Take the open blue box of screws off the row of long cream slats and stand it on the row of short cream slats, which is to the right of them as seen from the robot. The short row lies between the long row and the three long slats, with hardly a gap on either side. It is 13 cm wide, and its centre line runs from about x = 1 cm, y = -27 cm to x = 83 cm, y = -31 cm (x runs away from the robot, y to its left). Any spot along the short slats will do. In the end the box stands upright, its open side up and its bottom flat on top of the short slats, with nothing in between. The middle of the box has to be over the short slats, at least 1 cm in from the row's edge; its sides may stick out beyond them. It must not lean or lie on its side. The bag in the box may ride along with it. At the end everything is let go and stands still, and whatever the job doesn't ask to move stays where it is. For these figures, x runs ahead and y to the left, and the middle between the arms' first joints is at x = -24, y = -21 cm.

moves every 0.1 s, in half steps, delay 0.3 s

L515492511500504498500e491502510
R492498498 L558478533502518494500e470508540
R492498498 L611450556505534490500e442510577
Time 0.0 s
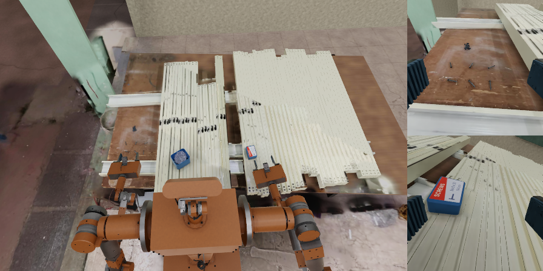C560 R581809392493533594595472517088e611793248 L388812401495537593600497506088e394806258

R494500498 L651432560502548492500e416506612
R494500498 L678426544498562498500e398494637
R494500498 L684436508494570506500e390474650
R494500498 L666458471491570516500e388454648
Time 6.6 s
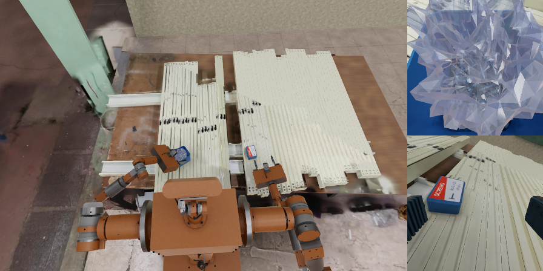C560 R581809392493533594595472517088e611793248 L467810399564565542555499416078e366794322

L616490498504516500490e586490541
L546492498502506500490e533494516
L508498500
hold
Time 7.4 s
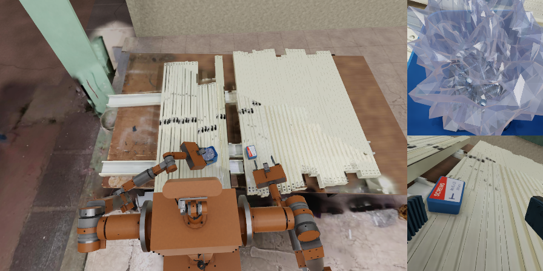C560 R581809392493533594595472517088e611793248 L505812400569565531541500409078e393794336

L500508500
L500512498e524520469
L500510500e532524464
L502508498
L500510498
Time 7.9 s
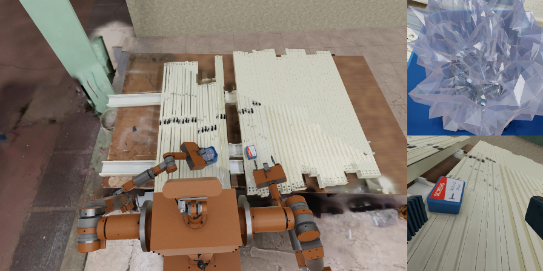C560 R581809392493533594595472517088e611793248 L504813400569565532541500409078e393795335

L500508500
L500508500e521514477
L500508500e525516473
L502508496
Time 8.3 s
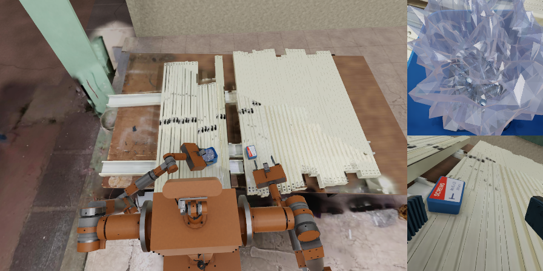C560 R581809392493533594595472517088e611793248 L505815400570565531541500409078e397798331

L500510498
L500508500
L500508500
L500506500e513506487
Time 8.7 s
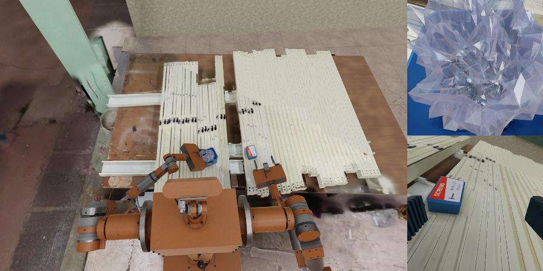C560 R581809392493533594595472517088e611793248 L505817400570565531541500409078e400800328

Le513506487
hold
hold
hold
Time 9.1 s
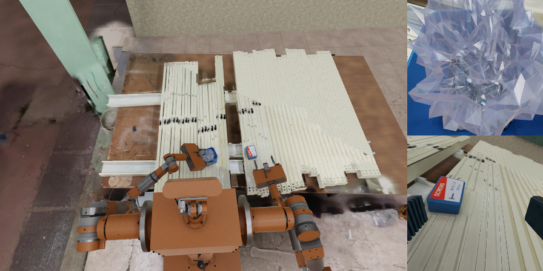C560 R581809392493533594595472517088e611793248 L504817401570564532541500409078e401800327

L500502500500500500514
L500500500500500500511
L500500500500500500508
hold
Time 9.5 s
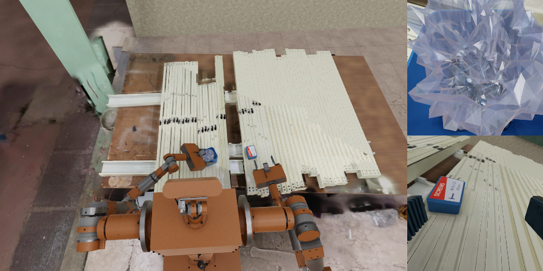C560 R581809392493533594595472517088e611793248 L505817401570564532541500409079e401800326

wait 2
L496488498
L492478496
L492474498
L492474498
